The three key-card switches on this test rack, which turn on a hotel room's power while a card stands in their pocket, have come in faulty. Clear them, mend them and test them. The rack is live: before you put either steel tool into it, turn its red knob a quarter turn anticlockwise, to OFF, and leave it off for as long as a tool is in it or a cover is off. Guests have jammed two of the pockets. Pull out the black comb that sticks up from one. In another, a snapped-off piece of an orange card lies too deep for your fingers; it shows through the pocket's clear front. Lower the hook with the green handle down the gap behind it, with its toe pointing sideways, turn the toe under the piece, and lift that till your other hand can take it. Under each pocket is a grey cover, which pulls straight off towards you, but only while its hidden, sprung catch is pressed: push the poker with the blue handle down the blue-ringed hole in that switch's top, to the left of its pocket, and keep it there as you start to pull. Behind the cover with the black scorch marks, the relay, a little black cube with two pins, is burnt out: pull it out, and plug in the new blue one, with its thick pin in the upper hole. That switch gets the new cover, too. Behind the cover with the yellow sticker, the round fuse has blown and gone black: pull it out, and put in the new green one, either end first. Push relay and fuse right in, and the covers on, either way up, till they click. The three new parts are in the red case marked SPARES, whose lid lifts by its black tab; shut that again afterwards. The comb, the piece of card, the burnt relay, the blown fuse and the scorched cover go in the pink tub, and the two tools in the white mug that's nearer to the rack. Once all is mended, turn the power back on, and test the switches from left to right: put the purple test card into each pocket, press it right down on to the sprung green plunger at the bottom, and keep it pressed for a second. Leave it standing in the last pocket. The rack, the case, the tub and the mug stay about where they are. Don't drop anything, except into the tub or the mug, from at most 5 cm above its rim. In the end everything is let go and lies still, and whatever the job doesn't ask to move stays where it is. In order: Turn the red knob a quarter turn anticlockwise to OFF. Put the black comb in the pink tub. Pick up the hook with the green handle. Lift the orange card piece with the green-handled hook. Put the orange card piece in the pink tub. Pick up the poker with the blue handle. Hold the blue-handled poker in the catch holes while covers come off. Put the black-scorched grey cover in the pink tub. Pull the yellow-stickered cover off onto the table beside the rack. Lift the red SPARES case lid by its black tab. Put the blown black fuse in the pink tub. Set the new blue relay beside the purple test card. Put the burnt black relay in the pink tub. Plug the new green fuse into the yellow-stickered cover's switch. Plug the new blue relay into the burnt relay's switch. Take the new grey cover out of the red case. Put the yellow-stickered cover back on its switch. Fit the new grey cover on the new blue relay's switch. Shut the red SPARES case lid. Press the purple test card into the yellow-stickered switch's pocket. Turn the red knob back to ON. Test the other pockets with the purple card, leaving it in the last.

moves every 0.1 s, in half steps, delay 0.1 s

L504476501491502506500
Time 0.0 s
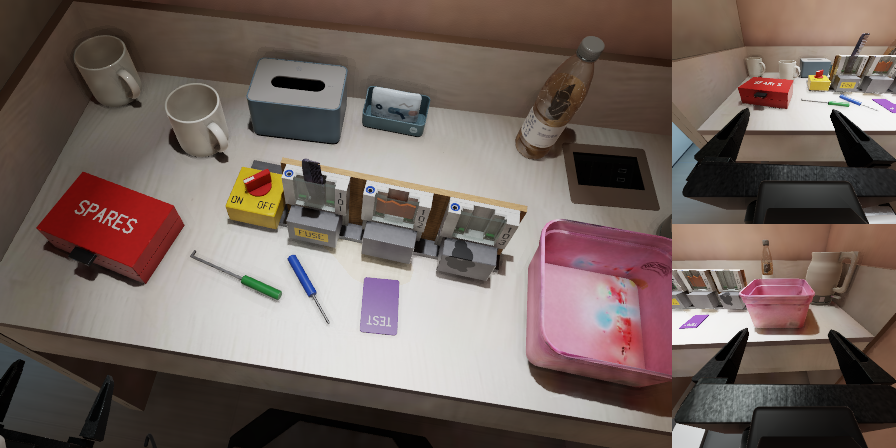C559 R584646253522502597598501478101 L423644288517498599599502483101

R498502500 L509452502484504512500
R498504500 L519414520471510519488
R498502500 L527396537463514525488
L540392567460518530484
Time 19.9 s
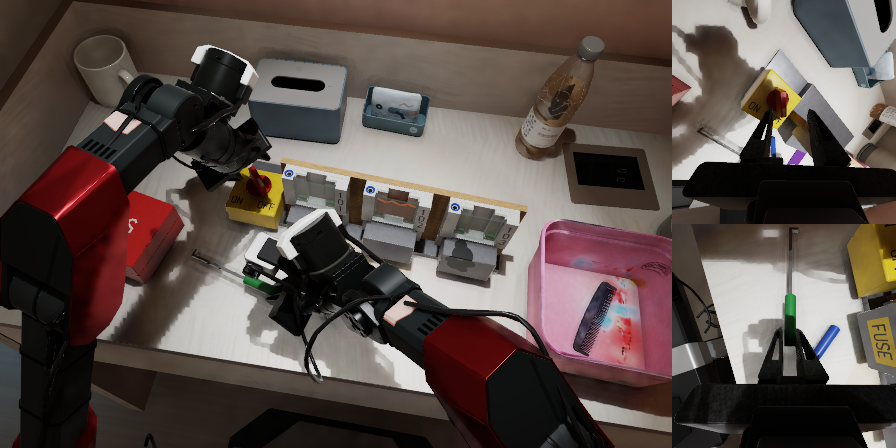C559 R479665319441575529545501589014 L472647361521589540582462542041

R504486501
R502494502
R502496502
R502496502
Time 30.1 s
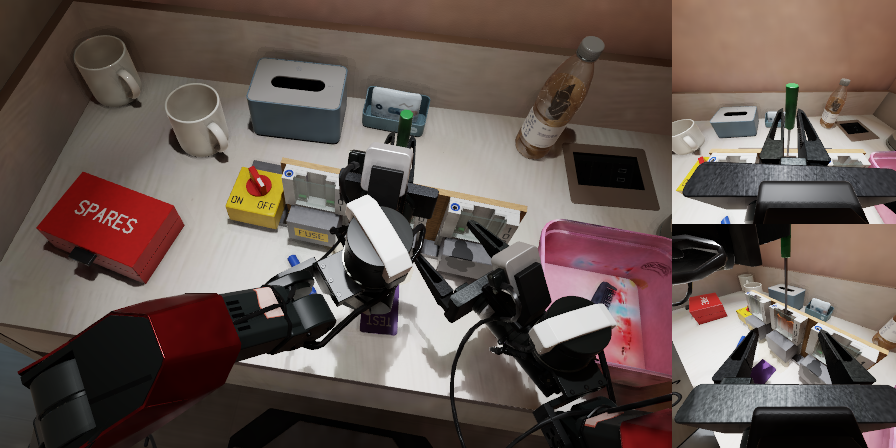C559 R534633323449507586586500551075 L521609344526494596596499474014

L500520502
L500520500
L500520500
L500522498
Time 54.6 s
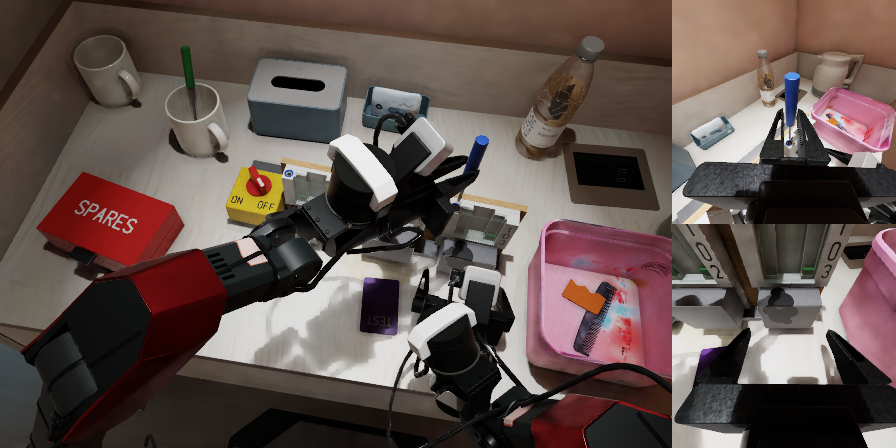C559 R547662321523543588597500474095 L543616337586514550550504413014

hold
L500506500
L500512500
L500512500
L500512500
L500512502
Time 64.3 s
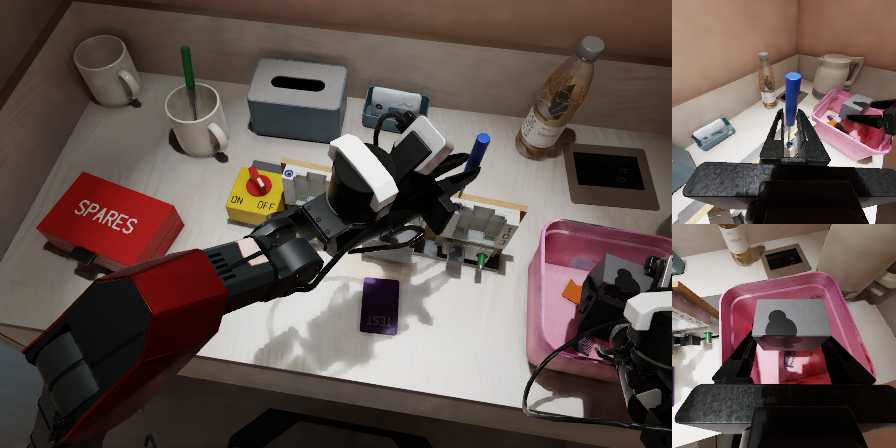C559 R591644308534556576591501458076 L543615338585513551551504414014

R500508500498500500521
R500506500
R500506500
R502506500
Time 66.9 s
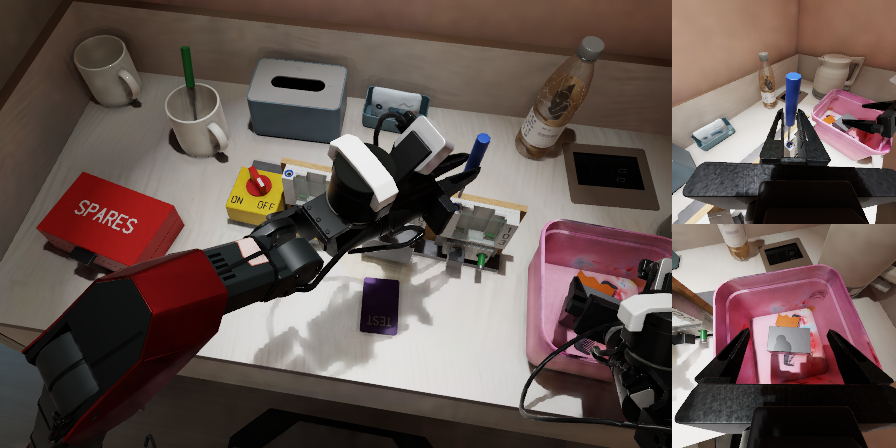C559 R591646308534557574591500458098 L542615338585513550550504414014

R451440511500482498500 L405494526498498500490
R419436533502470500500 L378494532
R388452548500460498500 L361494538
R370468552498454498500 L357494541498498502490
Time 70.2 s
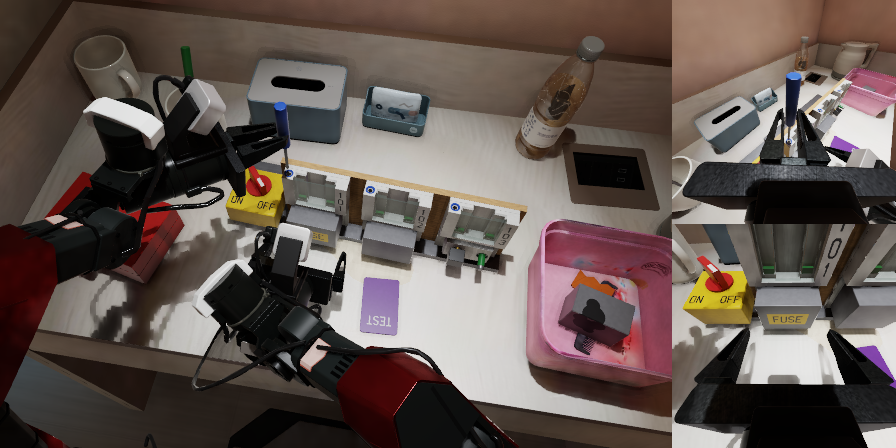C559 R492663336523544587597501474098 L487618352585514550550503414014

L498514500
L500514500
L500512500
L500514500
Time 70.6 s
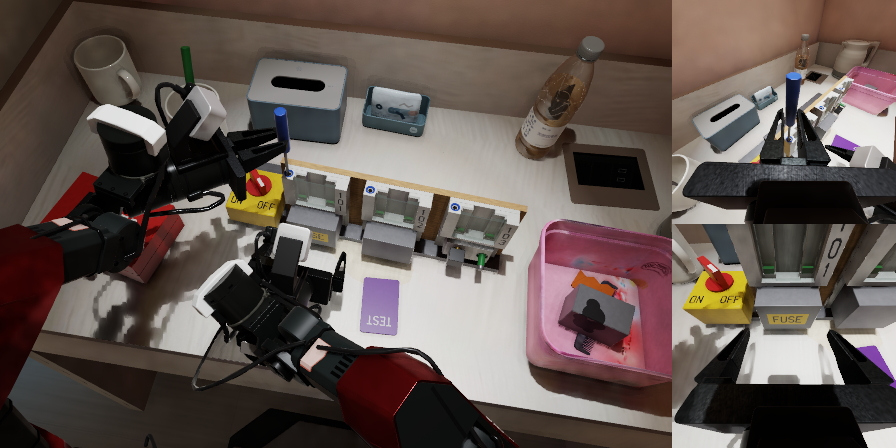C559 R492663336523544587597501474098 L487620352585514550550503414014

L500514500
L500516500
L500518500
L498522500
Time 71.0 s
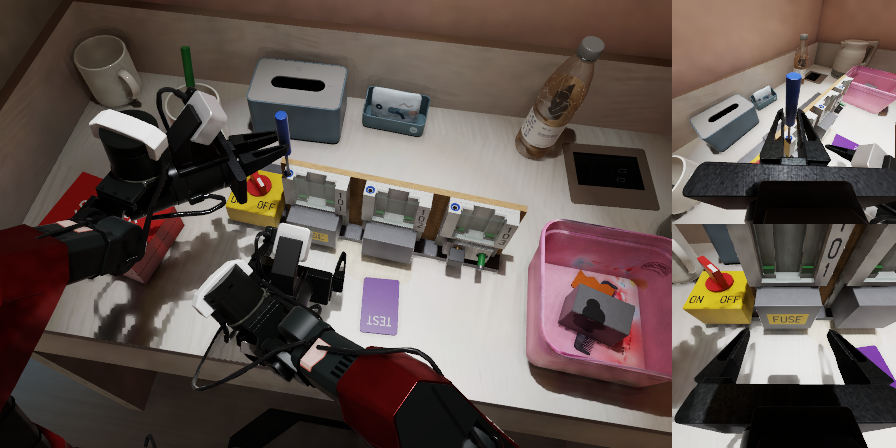C559 R492663336523544587597501474098 L487621352586513550550503413014

L498516500
L498510502
L498506502
L498504500
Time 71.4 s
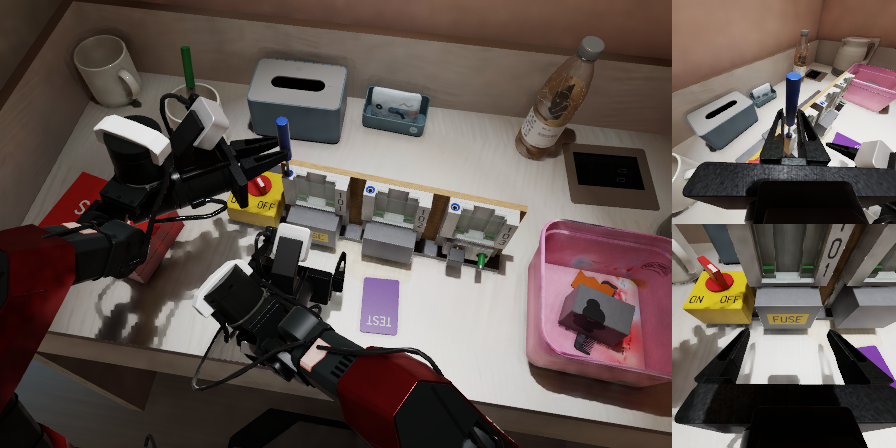C559 R492663336523544587597501474098 L487624352586514550550502413014

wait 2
R503502514 L498514500496498501490
R504502528 L498524500
R508504535 L498538500490498502490
R513504538 L498550498487498505490
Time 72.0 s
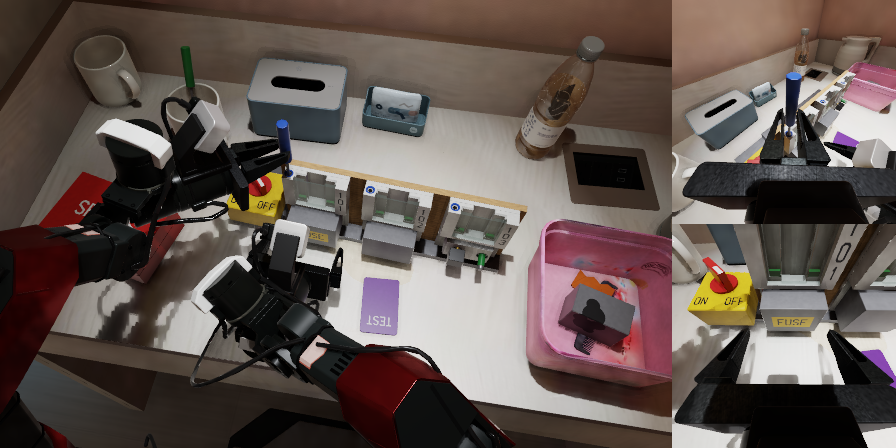C559 R491662338521543588597501476098 L487625352586514550550502413014

R513504532 L495552497485498505490
R511502528 L495564497481500508490
R508504519 L495560497481500508490
R506502509 L496558499481498506490
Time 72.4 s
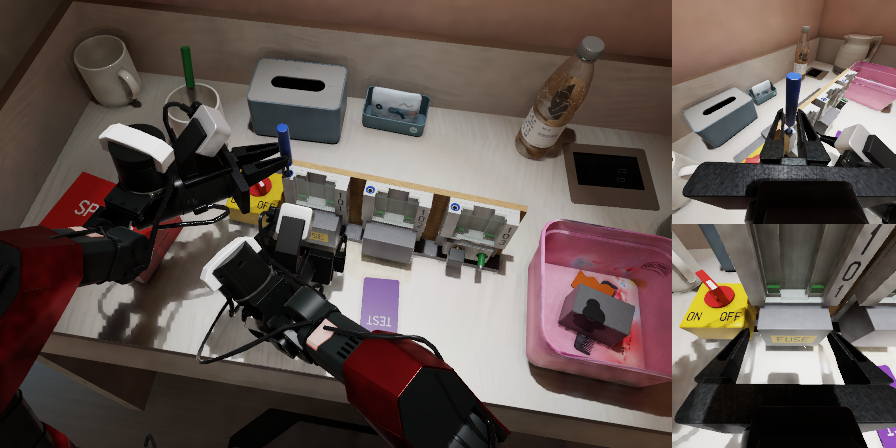C559 R492662344521543588597501476098 L487627352585514550550502414014

R505504503500502498460 L496558499481498506490
R504502501500502498460 L496558499481498508490
R504502501500502498460 L496558499481498508490
R500502502500500500460 L496558499479498509490
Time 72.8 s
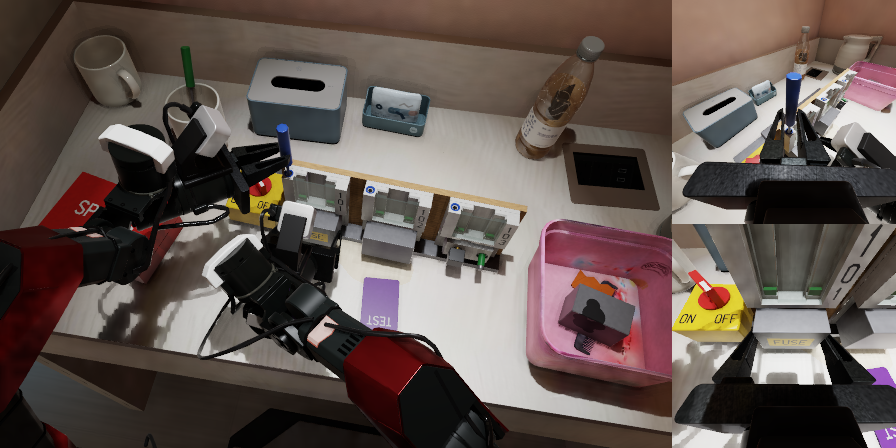C559 R493663344523543587597500475075 L487627352585514550550502414014

R500502502500500502460 L496558499479498509490
R500502502500500502460 L496558499481498506490
R500500500 L495558497481498506490
R499500496 L495558497481498508490
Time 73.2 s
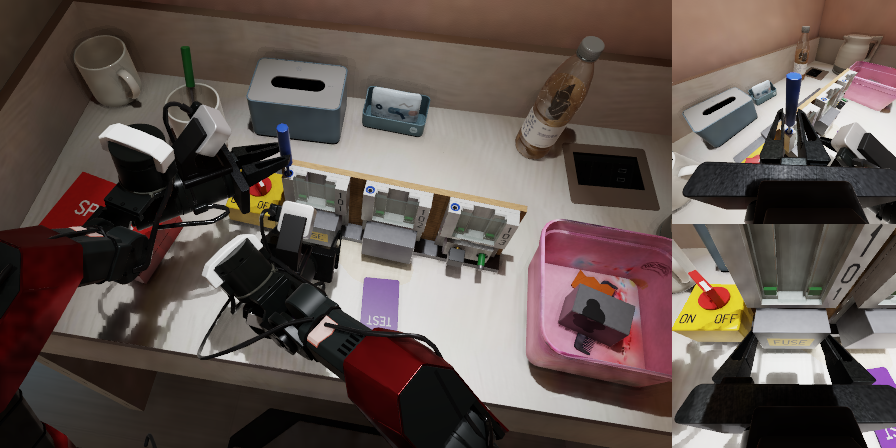C559 R493663344523543587597500475075 L487627352585514550550502414014

R498500490 L496558499481500508490
R496500484 L496558499481498508490
R494500473 L496558499481498508490
R492500465 L496558499479498509490
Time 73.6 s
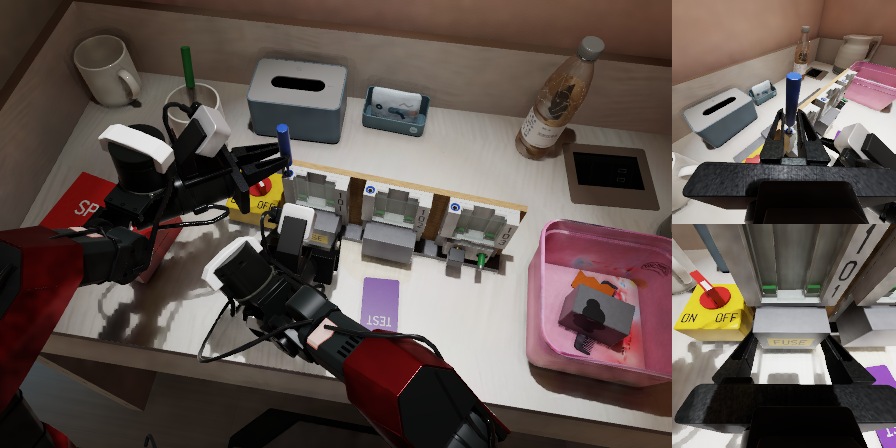C559 R493663343523543587597501474075 L487627352586514550550502414014

R488502458 L498540498485500505490
R487502454 L498520500491500504490
R491498459 L498500500498500500490
R492488465 L500478502503500497490
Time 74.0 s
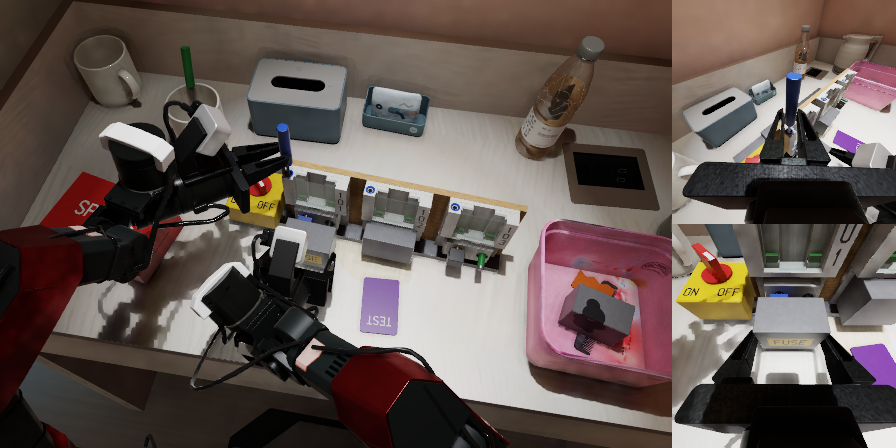C559 R490665335523544587597500475075 L487627352585514550550501414014

R498488482 L500460502
R501490494 L500448502
R502492500 L500442500
R502490502 L500442500
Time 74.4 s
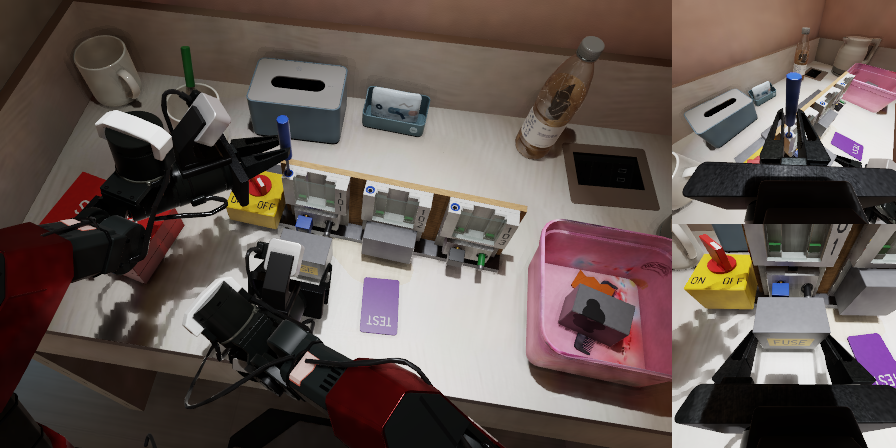C559 R489665332522545587597499476075 L487622353585515550550500413014

R504490501 L498462500502500500490
R504492501 L498478500
R504492501 L500488500
R504490501 L500492498
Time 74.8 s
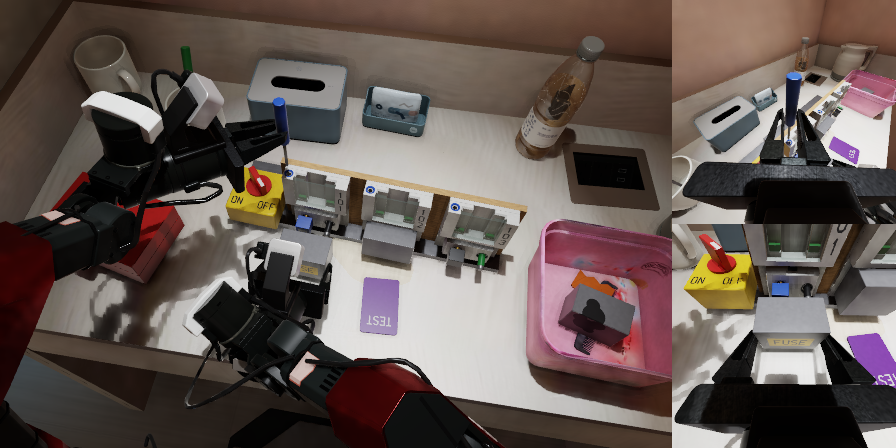C559 R489665332522545587597499476075 L487616353585515550551501414014

R502490502 L502494498
R502490502 L502494498
R504492501 L500494498
R504492501 L502494498
R504492501 L502494498
R502490502 L502494498
R503490503 L500494498
R504492501 L502494498
R502492502 L502496500
R502492502 L500496500
R504492501 L500496500
R504492501
R504492501 L502496500
R503492503
R503492503
R502492502
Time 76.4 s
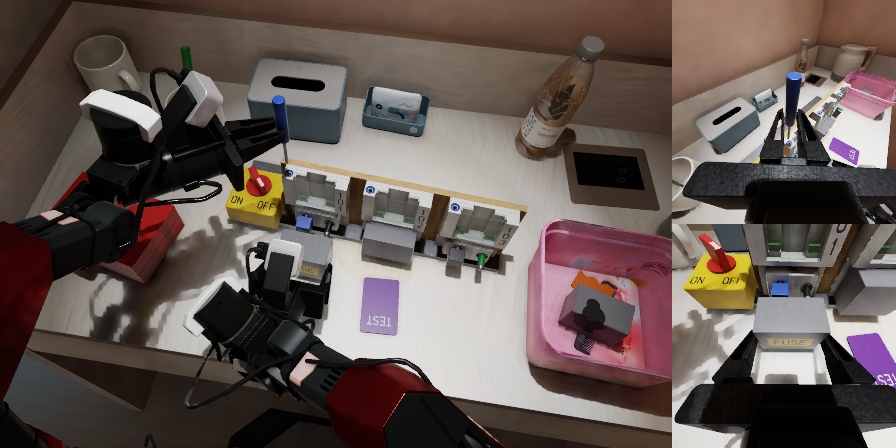C559 R489665332522545587597499476075 L487615353585514550551501414014

R502492502
R504492501
R504494501
R504494501
R504492501
R502492502
R502492502
R478490501502486502490 L482504519498492502490
R451488501502472502490 L464510539495484503490
R410484494501450504490 L437518574493472506490
R383480492501436504490 L419524596491464506490
R398486492503446503490 L408534611490460509490
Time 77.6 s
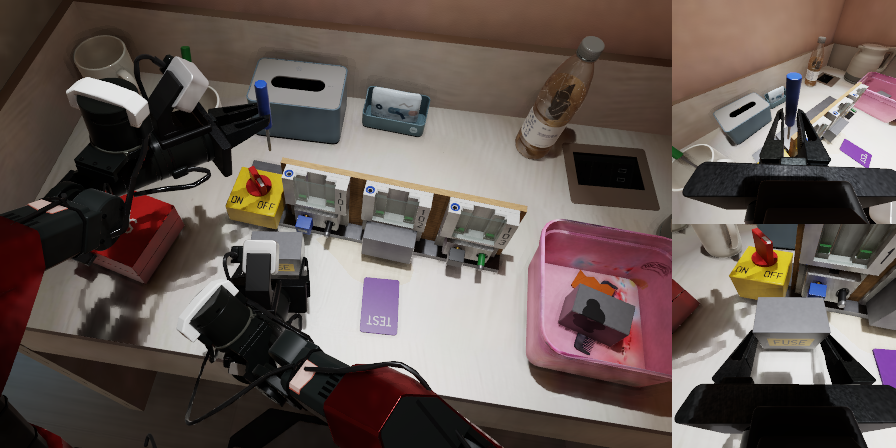C559 R473664331493546589600498508075 L477617364576519562564500423014

R423496497503460503490 L405532614490460509490
R461516501501480504490 L405530614490460509490
R488536503 L404528612489460507490
R500530502 L408530609489460507490
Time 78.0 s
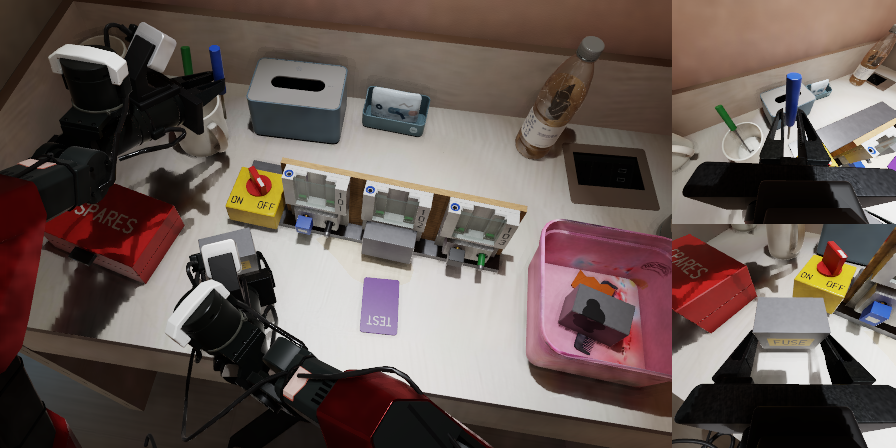C559 R463664331476544587596501527075 L461622383558526577580499440014

R502516500 L409532607490460509490
R502504500500500500520 L438554578488474509490
R502502500500500500520 L464574549485486507490
R502502500500500500517 L484580522483494506490
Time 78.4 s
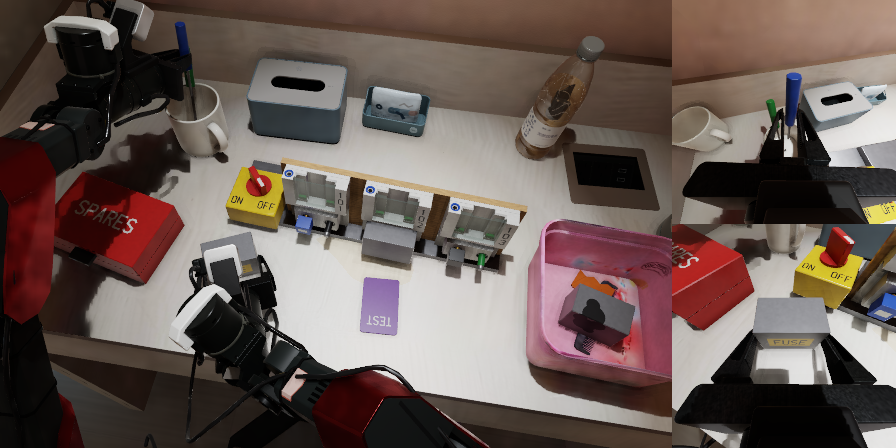C559 R463667331476543587596501526083 L446629400538535586591500460014

L496574509485498505490
L498542502493498504527
L500518500497500503527
L502504500500500502521
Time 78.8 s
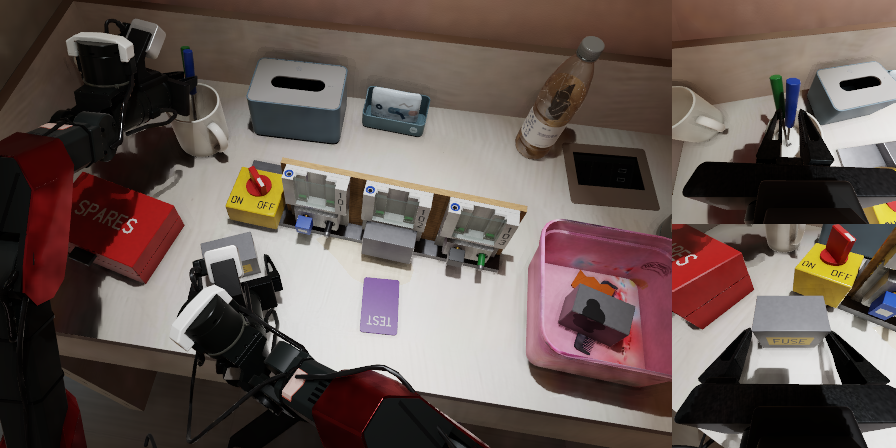C559 R463667331476544587596500526093 L444641402535543583592500462035

hold
L502504500
L500504500
L500504500
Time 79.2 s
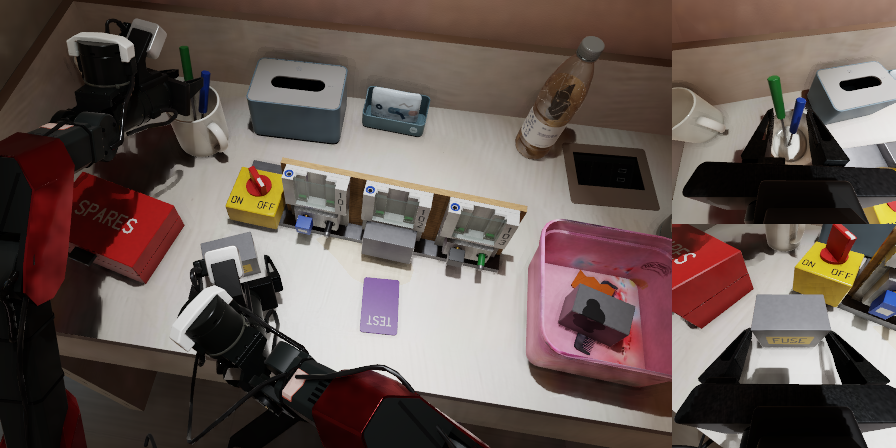C559 R463667331476544587596500526093 L444641403535543583592500462039

L502504500
L500504500
L500504500
L500504500
L500504500
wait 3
R503478487 L491490477500500500507
R506458474 L482478457500500500507
R522444462500510500492 L448464432
R535440455500518502492 L416458419505496503500
R555470461502528502475 L391472408505492505495
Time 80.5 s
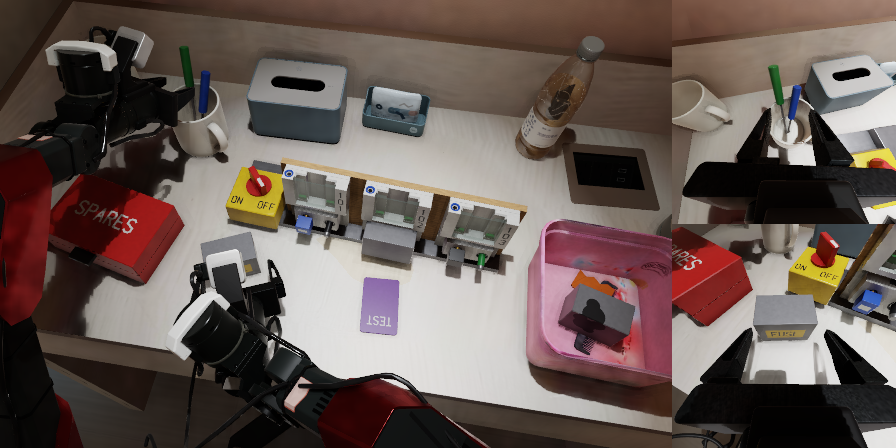C559 R467661325482545588598500520086 L437637391534543583592502462045

R571498470504536501479 L392482402505494505495
R582514498505540497469 L398494392503492505490
R584518520505538495479 L405496386505490505493
R588516546508538498469 L421502378507492505489
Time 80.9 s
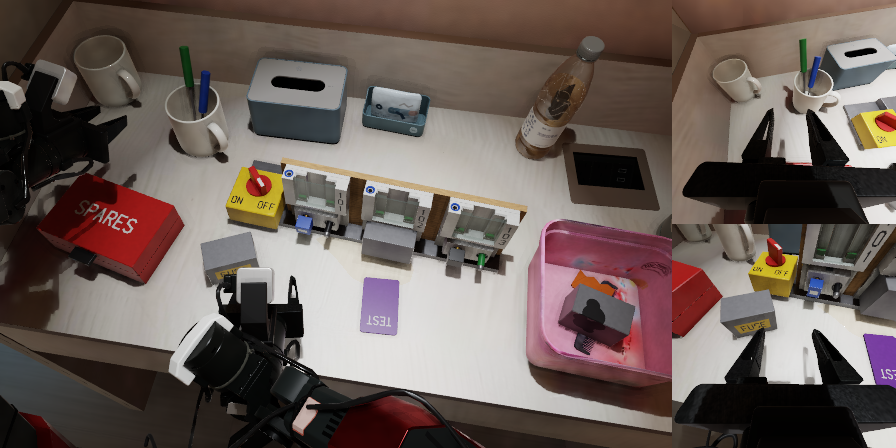C559 R481660323504541591600502494049 L418634372529541586593507465035

R600518563507540496479 L428510373508492506492
R574518565503528497486 L443522367506492507489
R544512558502514498500 L455528365506490507492
R518504535 L471556373498490502489
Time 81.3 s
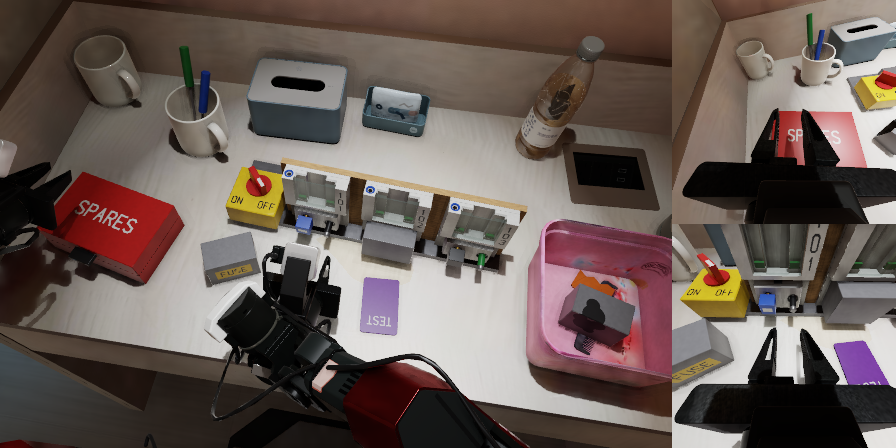C559 R496663335523538590597500475026 L406638347524538589594515469022

R505502513 L479578382493490497492
L490602404483492489491
L496614419476492483495
L503592442478496483500
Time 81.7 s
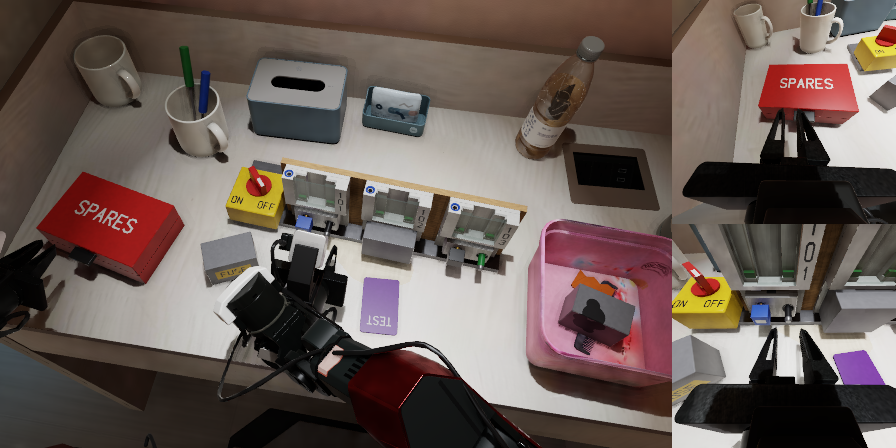C559 R497663336524537590597501474026 L404652329521543588595510472012

L506570456482496486500
L505532476492498494500
L502514489
hold
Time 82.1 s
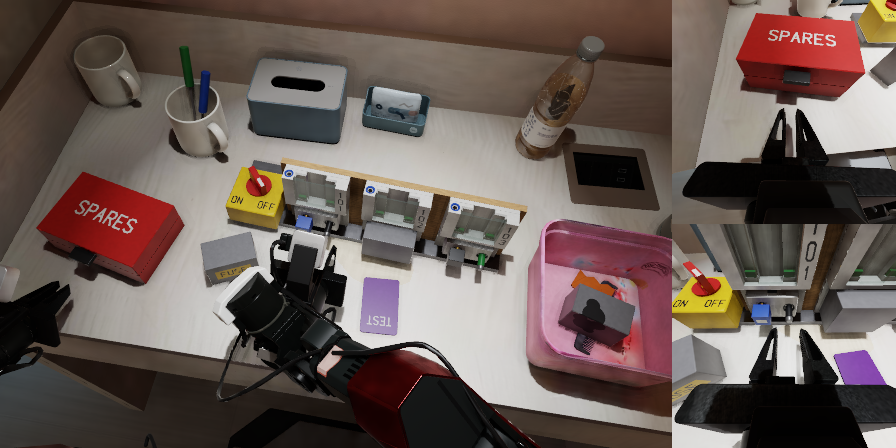C559 R497663336524537590597501474026 L405663322523549584596501473011

hold
hold
R505500515 L510504516
R509498533 L520508532498500498500
R512500536 L527508539
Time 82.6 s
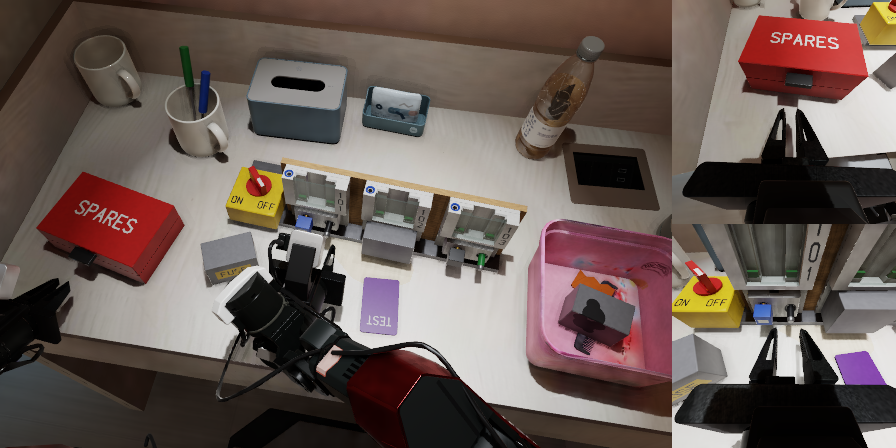C559 R496663338523537590597500476026 L406663325522549584597501475011

R516500535 L526504541
R509502523 L517488531
R505502511 L508476519
R503502505500500500474 L503466512
